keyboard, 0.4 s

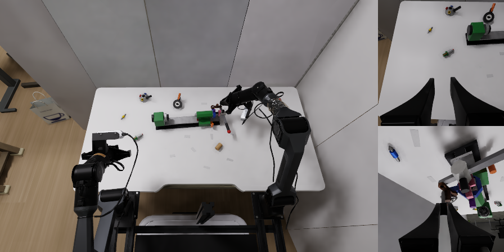R 173 888 588, -58 77 26, -41 0 -91, 10. L -284 753 294, -3 77 64, 100 -1 6, 22. Camera 1012, 0 89 46, 100 0 0

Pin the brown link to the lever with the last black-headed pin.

R> d1 f1 j1 x10 L> z3
